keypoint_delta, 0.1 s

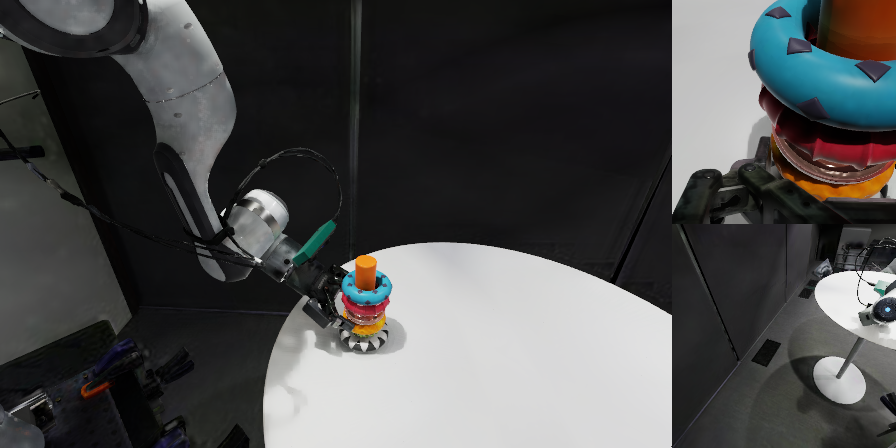R 44 486 510, 81 50 -31, -35 0 -93, 88. Camera 542, -1 47 88, 100 1 0

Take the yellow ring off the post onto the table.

R501499500492502484505502517
